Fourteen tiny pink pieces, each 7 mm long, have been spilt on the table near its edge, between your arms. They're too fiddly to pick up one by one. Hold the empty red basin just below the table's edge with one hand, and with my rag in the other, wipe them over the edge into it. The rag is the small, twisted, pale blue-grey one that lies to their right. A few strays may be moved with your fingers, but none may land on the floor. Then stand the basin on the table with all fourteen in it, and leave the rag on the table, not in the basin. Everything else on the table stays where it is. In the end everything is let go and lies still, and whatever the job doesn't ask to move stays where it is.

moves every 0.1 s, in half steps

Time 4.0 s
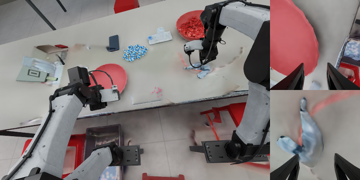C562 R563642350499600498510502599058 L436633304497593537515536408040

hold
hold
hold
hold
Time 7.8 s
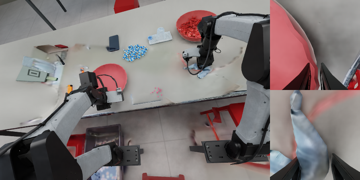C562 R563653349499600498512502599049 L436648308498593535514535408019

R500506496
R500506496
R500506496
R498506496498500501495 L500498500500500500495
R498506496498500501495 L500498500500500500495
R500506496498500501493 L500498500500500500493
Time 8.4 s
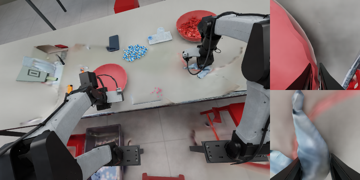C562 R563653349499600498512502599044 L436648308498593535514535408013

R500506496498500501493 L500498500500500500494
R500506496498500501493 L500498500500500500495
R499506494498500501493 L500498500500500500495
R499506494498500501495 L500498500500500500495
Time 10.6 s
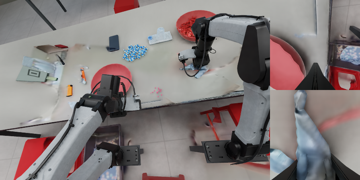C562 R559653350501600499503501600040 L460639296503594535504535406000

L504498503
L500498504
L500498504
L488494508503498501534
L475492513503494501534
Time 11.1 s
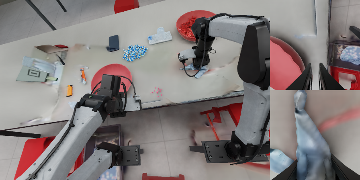C562 R559653350501600499503501600040 L459639296503594535504535406024

L451484523504490503519
L433478532504488503500
L451480527503494501500
L458486524501498502500
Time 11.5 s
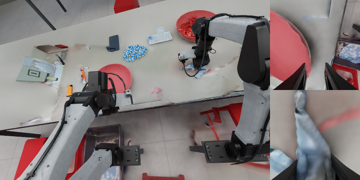C562 R559653350501600499503501600040 L450636300498593537513537408033

L459490521498500501500
L466502522
L478514523
L495532521
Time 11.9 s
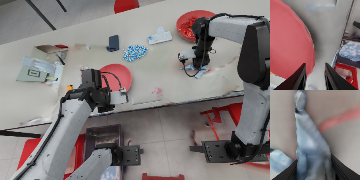C562 R559653350501600499503501600040 L445636302497593536514536408033

L500540522
L498542519
L499538516
L499532516
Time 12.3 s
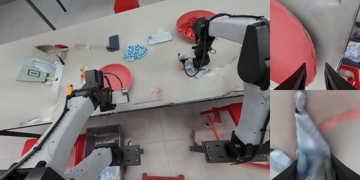C562 R559653350501600499503501600040 L444641304497593536513536408033

L498528514
L498528510
L497526508
L499526507
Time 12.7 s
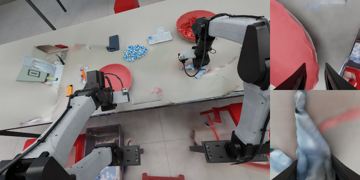C562 R559653350501600499503501600040 L444644306497593537513537408033

L499528507
L500524504
L499520503
L500514500
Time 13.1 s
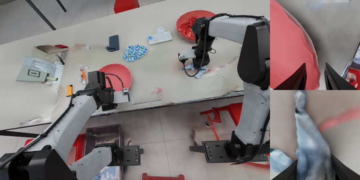C562 R559653350501600499503501600040 L444646307497593537513537408033

L500514500
L501514497
L500514496
L500512496
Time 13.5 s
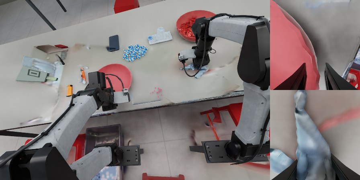C562 R559653350501600499503501600040 L444647307498593537513537408033

L500506500
hold
hold
hold
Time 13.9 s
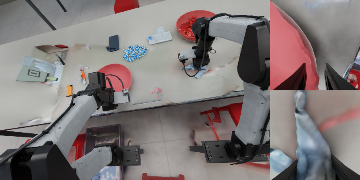C562 R559653350501600499503501600040 L444647307498593537512537408033

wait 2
L499500498500498500493
L499500498500498500493
L499500498500498500486
L499500498500500500486
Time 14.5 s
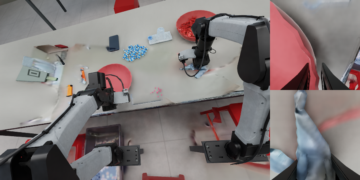C562 R559653350501600499503501600040 L444647307498593537512537408019

L499500498500500500487
L500500500500500500490
L500498500500500500492
L500498500500500500495
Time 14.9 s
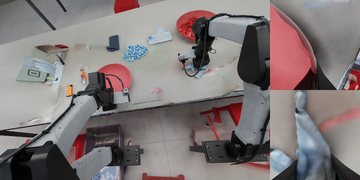C562 R559653350501600499503501600040 L444647307498593537512537408002

hold
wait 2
L504492495
R500498500 L508484494
R497496499 L522466486
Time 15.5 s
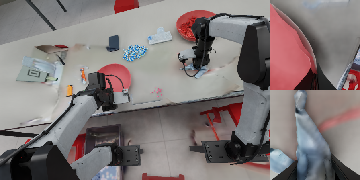C562 R559653350501600499503501600040 L444647307499593536513536408002

R495494498500496500500 L535450480501502502499
R487492496500492500500 L552448471
R479492495500490500500 L560452469505502502499
R477492494500488500500 L552462471505498502499
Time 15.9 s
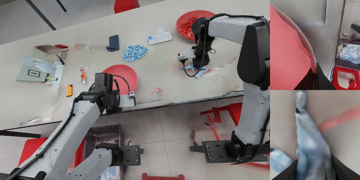C562 R558653350501600499502501600040 L454642300502594535507534406002

R469492491499484503500 L552474466505498502499
R463492490499482503500 L551484460505496504499
R458492488497480504500 L559490454505496504499
R464492487497482504500 L538494465504494503499
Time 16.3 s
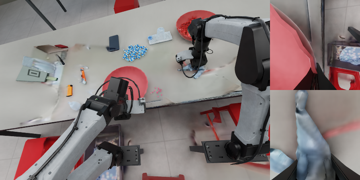C562 R556653349502600499498501600040 L464640293503594535503535406002

R464492487497482504500 L532496466504490503499
R464492487497482504500 L534494462506490504499
R461492486497480504500 L551492451508496503499
R469492487497484504500 L535492464508494503499
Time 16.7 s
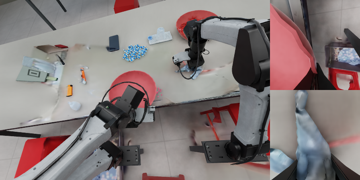C562 R552653349502600499491501600040 L473640285504594533499533406002

R468492485497482504500 L527492466508490503499
R466492486497482504500 L529494460508490503499
R462492483497480504500 L543494449510496502499
R468492485497484504500 L532492466509492500499
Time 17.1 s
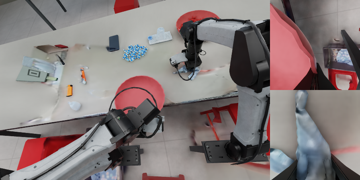C562 R547653348502600499484501599040 L481640274505594533494533406002

R468492485496484505500 L528492467510490502499
R469492484496482505500 L531492464510490502499
R465492484496480505500 L546490449510496502499
R468492485496484505500 L538484469512492496499
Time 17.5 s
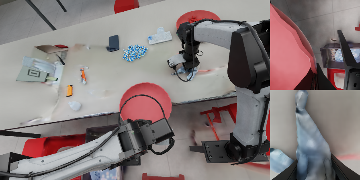C562 R545653348502600499479501598040 L485642266504595531491532406002

R465492484496482505500 L540480473513490495499
R462492483496482505500 L543480466513490495499
R458492483496480505500 L553482450513496495499
R465492484496484505500 L541482470512494494499
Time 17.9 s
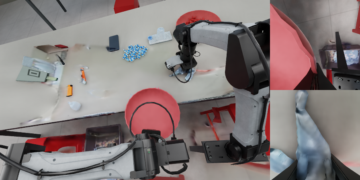C562 R541653347502600499472501596040 L493641255505595532488532406002

R462492483496482505500 L536482470512492494499
R462492483496482505500 L537484463512494494499
R460492483496480505500 L544484450512498496499
R455492483494482505500 L548486444511498495499
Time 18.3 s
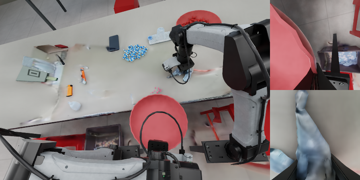C562 R537653346502600499466501594040 L498641247506594533487533407002

R453492484494482505500 L547484442511496495499
R456492484494486505500 L541486448511498495499
R451492483496488505500 L535500455511498495499
R446492483496490505500 L532514461509496495499
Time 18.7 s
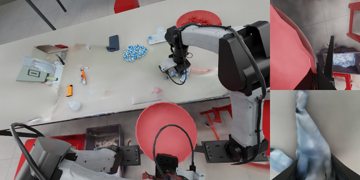C562 R533653345502600499461502592040 L503642236506594533485534407002

R442492483496494505500 L526542476509496495499
R443492485496496505500 L524562485508496494499
R454492485496498505500 L521556496506498490499
R459492485496500505500 L513564503507498492499
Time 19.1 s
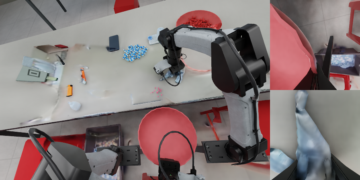C562 R526653345503600499459502591040 L504651233505594534486535407002

R459492485496500506500 L515570503507500492499
R457492486496500506500 L517572502507500492499
R450492485496498506500 L515580503507502492499
R445492485496498505500 L519580502506502490499
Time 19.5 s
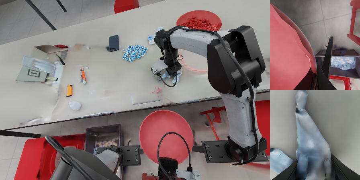C562 R522653344503600499460502592040 L504663234504594535486535407002

R452492486496498505500 L519556502506502490499
R452492484496498506500 L516536514506502490499
R452492484496500505500 L512522528505502488499
R447492485496500505500 L497514555507502492499
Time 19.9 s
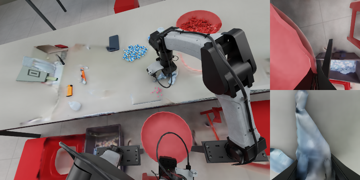C562 R517653344503600499460502591040 L504670235506594534487534407002

R444492484496498505500 L488508573509502495499
R455494483496498505500 L494496566509504495499
R465494484496500505500 L504488556507508492499
R470494486496500505500 L510488549509510491499
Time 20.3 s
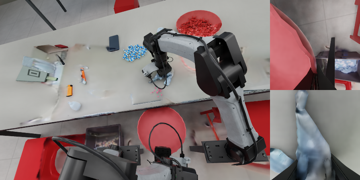C562 R511653343502600499459502591040 L501672243504594533489534406002

R473494487496500505500 L504490547510508493499
R474492489496500505500 L501492542511508495499
R476494488496500505500 L503490537511508495499
R476492488496500505500 L506488533511506495499
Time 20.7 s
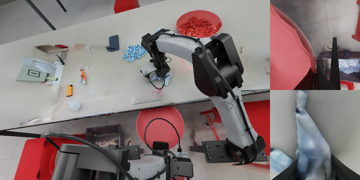C562 R509653343502600499459502591040 L499672248506594533488533406002

R477494487496498505500 L508488532511506495499
R478494489496498505500 L507490530512504496499
R480494488496498505500 L503490532512504496499
R480494488496498505500 L504490529512504496499
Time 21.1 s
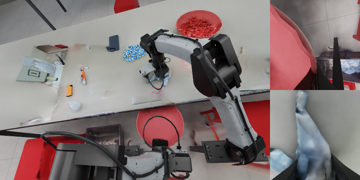C562 R508653343502600499459502591040 L499672251506594533488533406002

R483494489496500505500 L504490525512504496499
R486494489496500505500 L508490520512504496499
R486494489496498505500 L509490518512504496499
R487494489496498505500 L507490519512502496499
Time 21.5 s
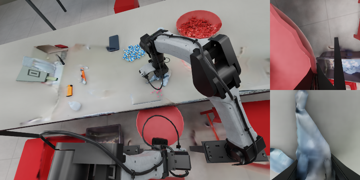C562 R507653342502600499460502592040 L499672251506594532487533407002

R486494489496498505500 L506490517512502496499
R488494490 L506490517512500496499
R491494491 L506490515509500495499
R495494494 L505494511505500497499
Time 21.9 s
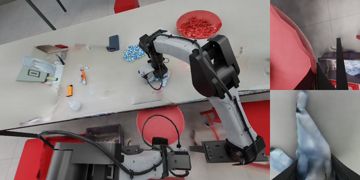C562 R506653341501600497459503591040 L499671253508593536487536408002

R498494496 L501496506
R500494500
R503494501
R504494503
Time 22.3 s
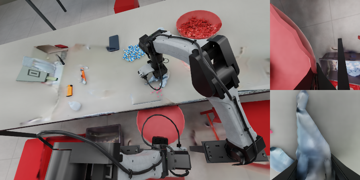C562 R505653341500600496459504591040 L500671254508593537487538408002

R503494505
R503496505
R503494505
R503496505
R503496505
R503496505
R503496505
R503496505
R503496505
R502496504
R500496504
R500496504
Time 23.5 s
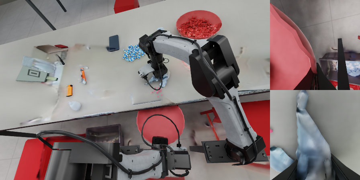C562 R506653341501600496459504591040 L500671254508593537487538408002

R499496503
R500496496
R500496487
R502498470
R503498453
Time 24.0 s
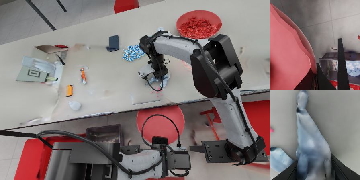C562 R506653339500600497459503591040 L499671254508593537487538408002

R502496438
R500498435
R499498433
R499498433
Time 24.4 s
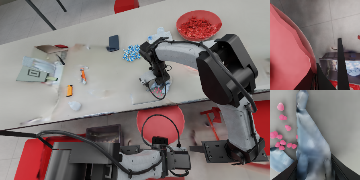C562 R508653329502600497458503591040 L499671254508593536487537408002

R499496433
R499498433
R498496436
R498496436
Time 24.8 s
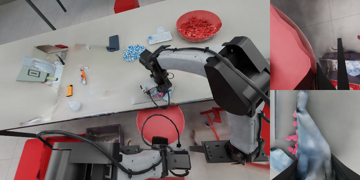C562 R508653320502600497458504591040 L499671254508593536487537408002

R498496436
R498496436
R498496436
R498496436
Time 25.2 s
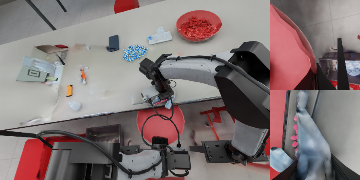C562 R509653309502600497458504590040 L499671254508593536487537408002

R498496436500504504500
R498496436500504504500
R497496438501504506500
R499498437501504506500
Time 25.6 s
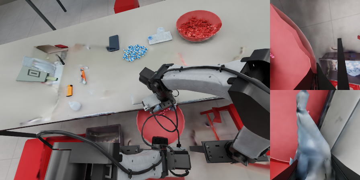C562 R510653298503600497457504590040 L499671254508593536487537408002

R499484446501504506500
R498472456500504504500
R514450479500504504500
R537438492
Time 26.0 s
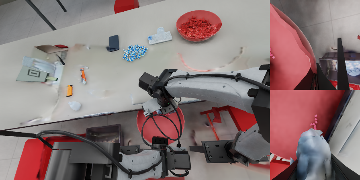C562 R510650293501600499457501590040 L499671254508593536487537408002

R550442497
R552452500
R536472495
R520486492495496498500
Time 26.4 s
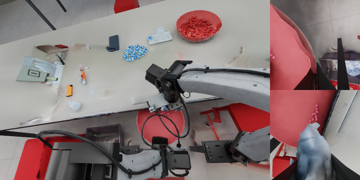C562 R516642294500600499460501592040 L499671254508593536487537408002

R509494491
R505494493
R504494494
R504494494
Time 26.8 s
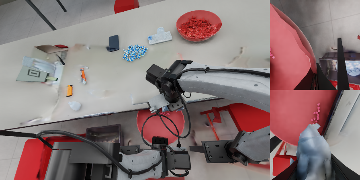C562 R517642294501600498459502591040 L499671254508593536487537408002

R503494496
R501496497
hold
hold
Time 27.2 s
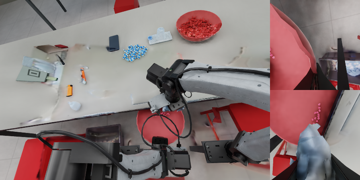C562 R517641294501600498458502591040 L499671254508593536487537408002

hold
hold
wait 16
R501510506 L505500488
R503518514 L510500475
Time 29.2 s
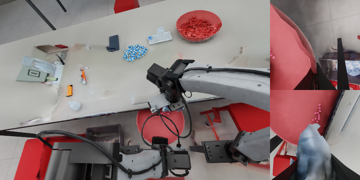C562 R517641294500600497459503591040 L499671253508593536487537408002

R508532534 L518500448
R509546552 L530500426
R507548548 L527502434
R506542560 L520504443503492501499
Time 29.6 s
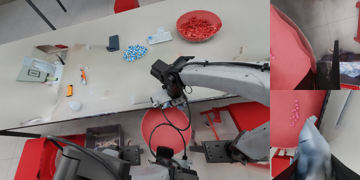C562 R520646300501600497461504592040 L504670243511593536483537409002

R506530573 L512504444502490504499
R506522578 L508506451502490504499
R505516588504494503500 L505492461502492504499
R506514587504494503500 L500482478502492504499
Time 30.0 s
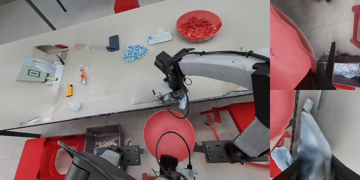C562 R523649309501600497461503592040 L507670236512593536485537408002

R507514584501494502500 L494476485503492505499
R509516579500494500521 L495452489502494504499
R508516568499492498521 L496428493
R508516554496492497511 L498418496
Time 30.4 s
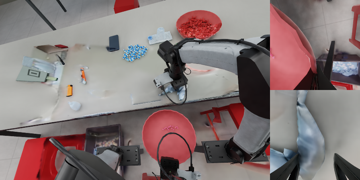C562 R525650324499600499461500592057 L508662234511593536487537408002

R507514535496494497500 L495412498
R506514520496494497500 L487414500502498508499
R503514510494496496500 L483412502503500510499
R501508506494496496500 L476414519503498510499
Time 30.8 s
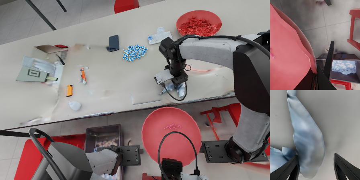C562 R526650327499600499460500592057 L509649234512593536488537408002

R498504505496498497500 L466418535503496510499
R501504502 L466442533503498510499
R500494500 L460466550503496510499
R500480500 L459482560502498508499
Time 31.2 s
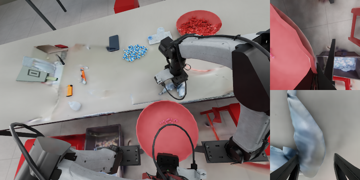C562 R526649327499600498460501591057 L505640240510593536491537408002

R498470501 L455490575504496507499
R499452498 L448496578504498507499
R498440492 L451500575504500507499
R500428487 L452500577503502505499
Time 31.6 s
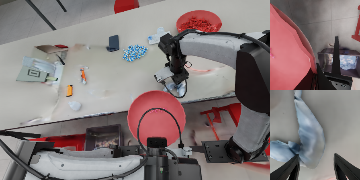C562 R526644327500600497460503591057 L497639253506593537497537407002

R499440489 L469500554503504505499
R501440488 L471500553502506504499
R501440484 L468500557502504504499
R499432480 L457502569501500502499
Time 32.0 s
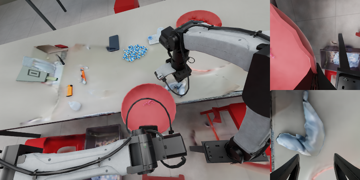C562 R527636326500600497460502591057 L489639263503593537500537407002

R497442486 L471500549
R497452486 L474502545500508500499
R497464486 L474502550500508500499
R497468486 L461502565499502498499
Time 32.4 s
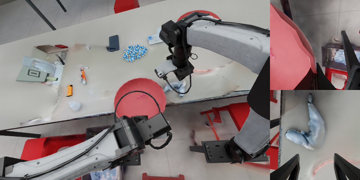C562 R527630324500600497459503591057 L481639272500593537504537407002

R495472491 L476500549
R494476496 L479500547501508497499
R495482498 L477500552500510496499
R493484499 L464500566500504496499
